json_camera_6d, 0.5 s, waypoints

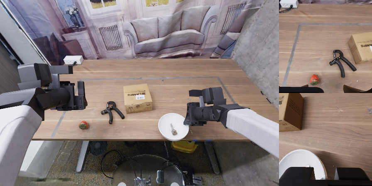R 225 148 632, -29 17 94, 96 4 29, 7. L -254 47 529, 3 -9 100, 100 -1 -3, 74. Camera 645, -2 -68 -73
{"right": {"position": [0.225, 0.148, 0.632], "rotation": [-0.010, -0.985, 0.175, 0.956, 0.042, 0.290], "gripper": 0.007}, "left": {"position": [-0.254, 0.047, 0.529], "rotation": [-0.016, -0.996, -0.090, 0.999, -0.014, -0.029], "gripper": 0.074}}

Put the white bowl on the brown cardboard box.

{"right": {"position": [0.164, 0.026, 0.607], "rotation": [0.079, -0.996, 0.042, 0.949, 0.088, 0.304], "gripper": 0.000}, "left": {"position": [-0.254, 0.047, 0.529], "rotation": [-0.017, -0.996, -0.089, 0.999, -0.014, -0.029], "gripper": 0.074}}
